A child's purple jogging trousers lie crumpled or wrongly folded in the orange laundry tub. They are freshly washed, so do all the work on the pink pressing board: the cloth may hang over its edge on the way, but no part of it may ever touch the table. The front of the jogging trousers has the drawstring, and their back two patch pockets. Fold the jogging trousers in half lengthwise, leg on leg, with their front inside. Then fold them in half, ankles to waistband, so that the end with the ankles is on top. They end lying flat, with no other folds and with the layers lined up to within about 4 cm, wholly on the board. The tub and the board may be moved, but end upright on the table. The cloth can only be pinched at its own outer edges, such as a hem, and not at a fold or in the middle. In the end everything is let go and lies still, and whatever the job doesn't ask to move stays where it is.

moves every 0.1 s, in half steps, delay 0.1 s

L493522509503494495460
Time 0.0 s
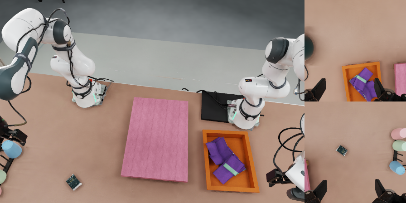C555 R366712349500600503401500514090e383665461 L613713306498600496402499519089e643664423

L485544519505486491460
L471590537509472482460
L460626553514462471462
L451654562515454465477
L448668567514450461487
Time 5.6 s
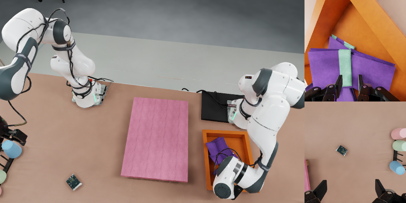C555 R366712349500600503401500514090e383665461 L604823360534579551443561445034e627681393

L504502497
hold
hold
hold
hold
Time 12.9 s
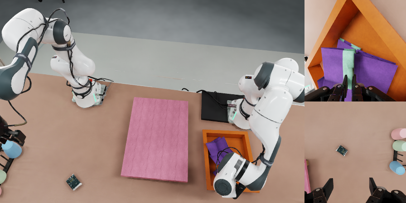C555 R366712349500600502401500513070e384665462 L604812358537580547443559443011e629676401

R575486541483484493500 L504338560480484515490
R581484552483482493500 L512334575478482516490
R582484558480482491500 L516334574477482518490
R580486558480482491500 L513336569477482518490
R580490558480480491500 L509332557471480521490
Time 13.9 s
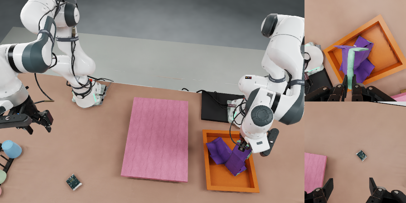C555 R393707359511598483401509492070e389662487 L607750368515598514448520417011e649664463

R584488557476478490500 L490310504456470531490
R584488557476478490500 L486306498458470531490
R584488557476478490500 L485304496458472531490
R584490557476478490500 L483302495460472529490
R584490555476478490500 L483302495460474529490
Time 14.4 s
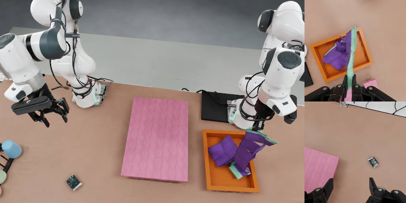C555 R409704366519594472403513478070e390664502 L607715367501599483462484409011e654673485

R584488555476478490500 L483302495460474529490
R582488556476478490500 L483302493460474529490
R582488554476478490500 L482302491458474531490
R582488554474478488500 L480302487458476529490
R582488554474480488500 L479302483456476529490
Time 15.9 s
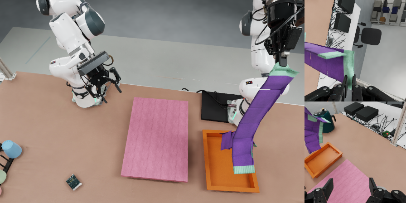C555 R465694391552570451425510434070e380675529 L589622366493548413515414451011e636679493

R613476571472476488500 L359452464492498513490
R601478563474478488500 L369458466494498513490
R583482553478480489500 L390460471494498511490
R572484545480482491500 L406460472496498511490
R556488534485486492500 L429464473496498511490
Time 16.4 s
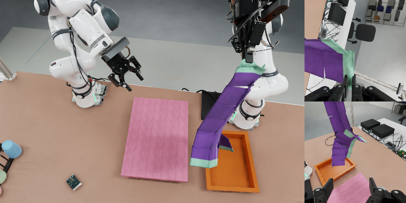C555 R487690403564558449436503423070e376676530 L564617364494543410519412457011e625677485

R549490527489488494500 L445466474498498511490
R533494515493492495500 L470472476499498508490
R519496505495494497500 L488476478501498508490
R510498498 L503480479503500508490
R506498499 L507482481503500508490
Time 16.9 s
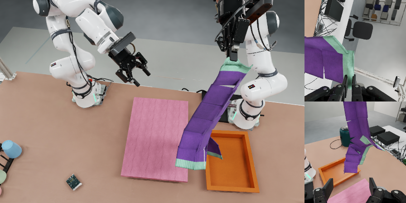C555 R494688408567554449440500420070e375676530 L554615364494539408521411460011e619676481

R506498499 L509484480503500506490
R506498499 L509486480503500506490
R506498499 L507488483503498506490
L506490487
L503494493
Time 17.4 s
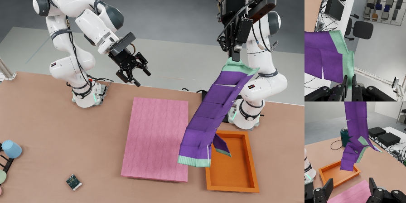C555 R494688407569553450441500419070e375676529 L555613362493540409523412459011e620675479

hold
L495502505
L495504507
L499504504
L502504502
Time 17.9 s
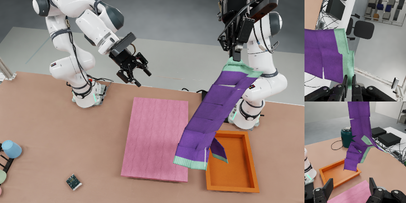C555 R495688407569553450441500419070e375676529 L555612361492541409524412459011e620674477

L506502501
L506502501
L504502501
L504502501
L504502501
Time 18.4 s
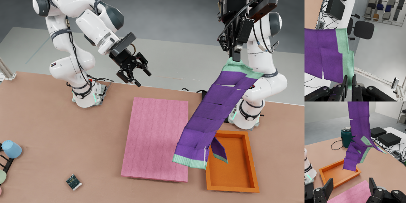C555 R495688407569553450441500419070e375676529 L554612361492541409524412459011e620674477

L504502501
L504502501
L504504501
L504504499
hold
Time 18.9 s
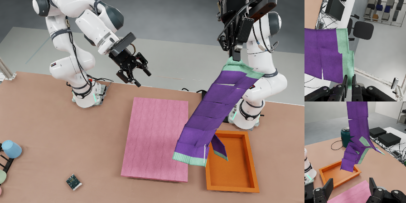C555 R495688407569553450441500419070e375676529 L555613361493540409524412459011e620674477

hold
hold
hold
L496498501
L496498501
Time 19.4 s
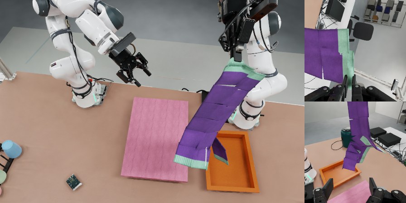C555 R495688407569553450441500419070e375676529 L556613361494540409524412459011e619674478

L496498501
L496498501
L496498501
L496498501
L496498501
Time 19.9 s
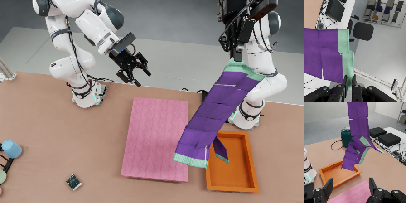C555 R495688407569553450441500419070e375676529 L556613361494540409524412459011e619674478

L496500501
L496500501
L496500501
L496500501
L496502501
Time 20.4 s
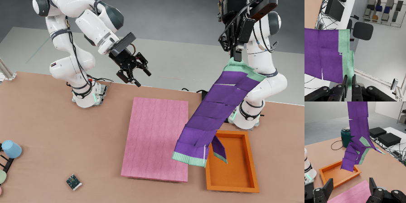C555 R495688407569553450441500419070e375676529 L555613361494540409524412460011e619674478

hold
hold
hold
hold
hold
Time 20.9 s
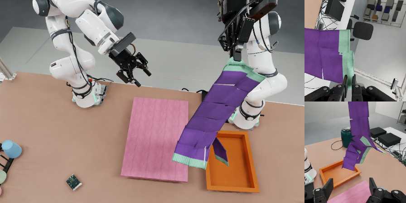C555 R495688407569553450441500419070e375676529 L555613361493540409524412460011e620674478

hold
hold
hold
hold
hold
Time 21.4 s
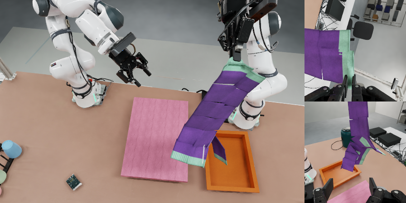C555 R495688407569553450441500419070e375676529 L555613361493540409524412459011e620674478

hold
hold
hold
hold
hold
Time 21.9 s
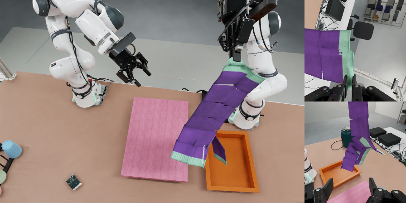C555 R495688407569553450441500419070e375676529 L555613361493540409524412459011e620674478

hold
hold
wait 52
L498498502502506500490
L495500505504512497490
L491500509506524497490
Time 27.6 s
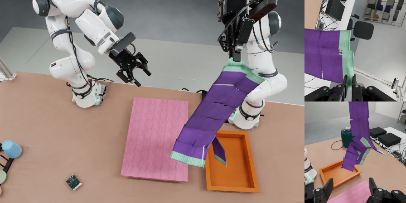C555 R495688407569553450441500419070e375676529 L555613361492541409523412459011e620674477

L492498511508532497490
L492498513510542496490
L490504514512548496490
L486508516512556496490
L483510519510562498490
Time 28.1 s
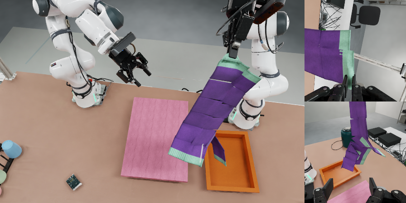C555 R495688407569553450441500419070e375676529 L552612364474545415510413451011e628671476

L481510521508568501490
L481510521508568501490
L481510523507568503490
L480508526505568505490
L478504526503568508490
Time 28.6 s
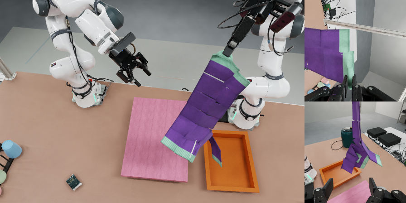C555 R495688407569553450441500419070e375676529 L548613367441550436486416447011e642667472

L480502527501566508490
L482500527499562508490
L482500529497558509490
L485502531497550509490
L489502532495546509490
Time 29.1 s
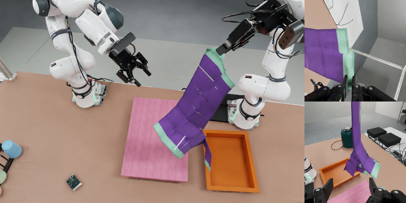C555 R495688407569553450441500419070e375676529 L544613370419546465471415456011e651664464

L493500532497540507490
L497500531497536507490
L500498526497530505490
L500496524497526505490
L503496520499518504490
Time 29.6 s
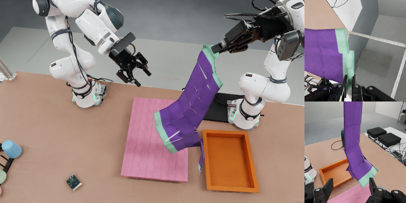C555 R495688407569553450441500419070e375676529 L542613372411542483465412466011e654663459

L505494519500512502490
L507494517502506502490
L507492517
L509492517
L509492517
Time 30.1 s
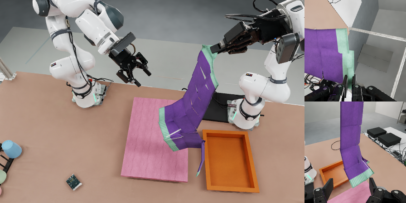C555 R495688407569553450441500419070e375676529 L541614373410541486464412468011e654663458

L508492515
L508494511
L507496507
L505498505
L503500504
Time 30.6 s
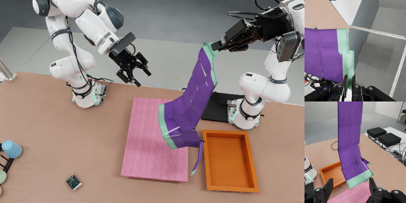C555 R495688407569553450441500419070e375676529 L542613374409541488464412468011e655663458

hold
hold
hold
hold
hold
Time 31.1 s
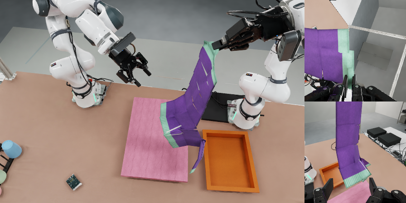C555 R495688407569553450441500419070e375676529 L542612375409541488464412469011e655663458

hold
hold
hold
hold
hold
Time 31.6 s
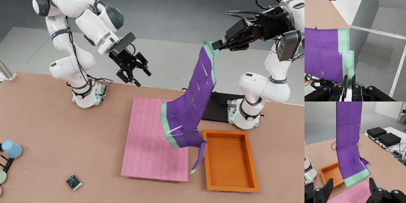C555 R495688407569553450441500419070e375676529 L542613375409541488464412468011e655663458

hold
hold
hold
hold
hold
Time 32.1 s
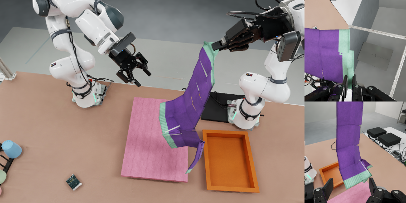C555 R495688407569553450441500419070e375676529 L542613375410541488464412468011e655663458

hold
hold
hold
hold
hold
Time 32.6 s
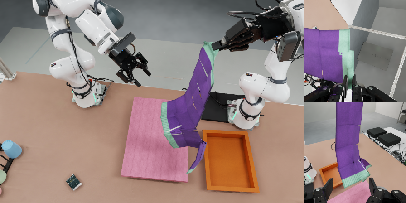C555 R495688407569553450441500419070e375676529 L542613375410541488464412468011e655663458

hold
hold
hold
hold
hold
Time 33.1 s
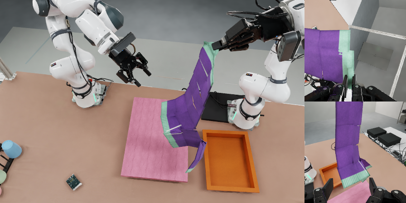C555 R495688407569553450441500419070e375676529 L542613375409541488464412468011e655663458

hold
hold
hold
hold
hold
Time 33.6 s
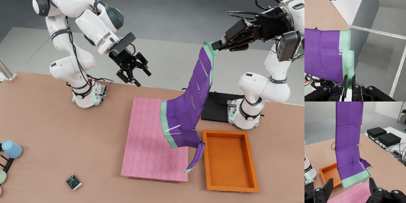C555 R495688407569553450441500419070e375676529 L542613375410541488464412468011e655663458

hold
hold
hold
hold
hold
